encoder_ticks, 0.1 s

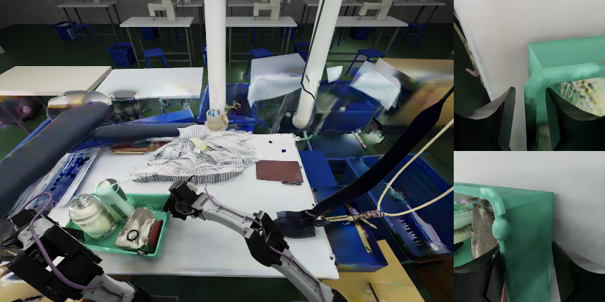R joints 58 151 132 -24 -1 70, 330 287 62, 38 63 -68, -6 -71 -70, 53. L joints 62 97 66 -39 1 -23, 176 599 72, 17 29 -94, 98 -11 14, 36. Camera -76 16 858, 70 3 -71, 3 -100 -1
2703,3761,3552,1773,2037,2847,53,2756,3154,2801,1603,2055,1785,36

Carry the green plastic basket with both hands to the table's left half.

2702,3741,3557,1763,2042,2839,53,2752,3157,2802,1611,2064,1777,39
